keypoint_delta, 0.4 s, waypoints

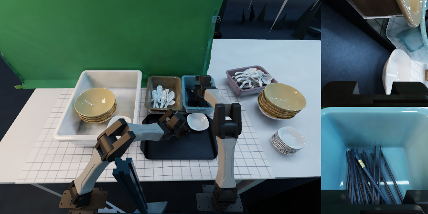R 258 800 713, 4 74 68, 100 0 -5, 28. L 169 811 478, 51 63 59, 64 -73 24, 14. Camera 832, 1 78 63, 100 -1 0

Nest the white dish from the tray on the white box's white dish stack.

R500481496506499503497499503 L500497509490507500508486507
